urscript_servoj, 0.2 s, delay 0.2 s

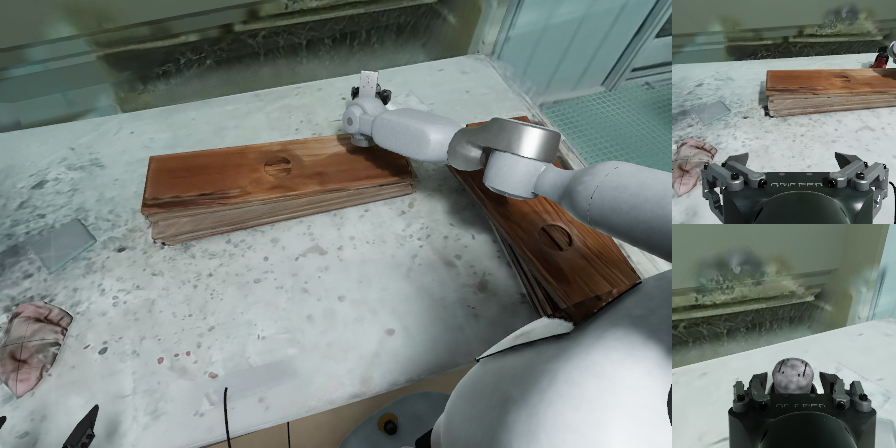R joints -6 85 -31 21 74 3 47, 842 -353 124, 71 -58 -41, -63 -78 0, 63. L joints 142 -52 -112 -122 -53 35 51, 304 451 336, 75 -33 -58, -40 -92 1, 102. Camera 88 196 809, 49 -27 -83, -50 -87 -1
servoj([-0.1094, 1.4768, -0.5474, 0.3587, 1.2964, 0.0496, 0.8247]) # right
rq_move(97) # right
servoj([2.4769, -0.9039, -1.9571, -2.1290, -0.9257, 0.6023, 0.8965]) # left
rq_move(0) # left

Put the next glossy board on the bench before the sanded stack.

servoj([-0.1129, 1.4700, -0.5457, 0.3657, 1.2982, 0.0496, 0.8244]) # right
rq_move(31) # right
